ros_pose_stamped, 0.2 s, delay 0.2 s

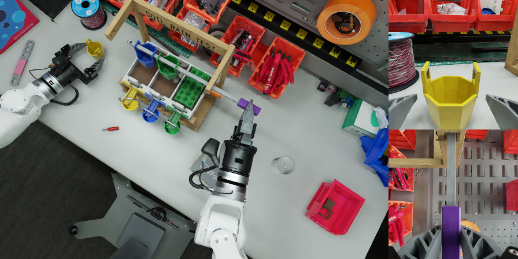R 696 -146 290, 97 23 0, 0 0 100, 18. L 705 401 28, 94 -25 -22, -26 -97 0, 74. Camera 488 -102 921, 16 8 -98, 47 -88 0
right_pose: {position: {x: 0.6961, y: -0.1460, z: 0.2904}, orientation: {x: 0.439, y: 0.554, z: 0.555, w: 0.439}}
right_gripper: {position: 0.0178}
left_pose: {position: {x: 0.7045, y: 0.4014, z: 0.0282}, orientation: {x: 0.773, y: -0.101, z: 0.621, w: 0.082}}
left_gripper: {position: 0.0736}

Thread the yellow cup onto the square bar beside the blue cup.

right_pose: {position: {x: 0.6961, y: -0.1462, z: 0.2904}, orientation: {x: 0.439, y: 0.554, z: 0.555, w: 0.439}}
right_gripper: {position: 0.0000}
left_pose: {position: {x: 0.7151, y: 0.3995, z: 0.0252}, orientation: {x: 0.771, y: -0.099, z: 0.624, w: 0.077}}
left_gripper: {position: 0.0356}
